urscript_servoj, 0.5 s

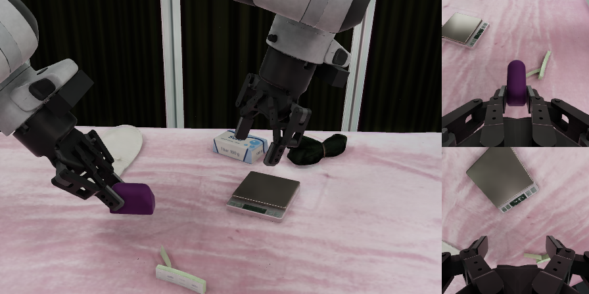R joints 11 21 6 -116 25 133 6, 549 -25 138, -12 32 -94, -80 -59 -10, 77. L joints -7 10 12 -143 -62 131 98, 444 173 104, 4 -64 -77, -100 -6 0, 25. Camera -133 -56 485, 88 11 -46, 13 -99 0
servoj([0.1845, 0.3663, 0.1102, -2.0285, 0.4280, 2.3258, 0.1117]) # right
rq_move(24) # right
servoj([-0.1308, 0.1732, 0.2126, -2.4930, -1.0872, 2.2855, 1.7018]) # left
rq_move(179) # left

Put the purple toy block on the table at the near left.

servoj([0.1809, 0.4611, 0.1218, -1.9033, 0.2725, 2.2689, -0.1245]) # right
rq_move(22) # right
servoj([-0.0441, 0.1329, 0.2911, -2.5789, -1.0024, 2.2415, 1.8062]) # left
rq_move(255) # left
